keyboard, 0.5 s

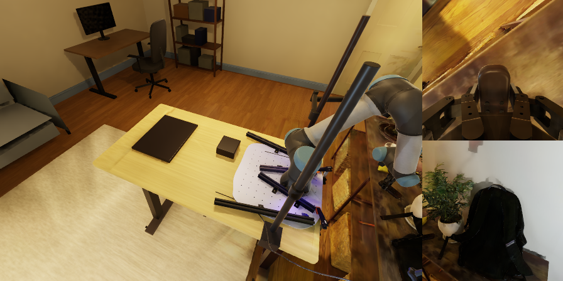R 1038 992 655, 8 99 -12, 88 -2 47, 41. Camera 1351, 0 69 72, 100 0 0

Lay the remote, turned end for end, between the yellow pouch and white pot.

> d30 f18 w6 k3 q25 l1 x40
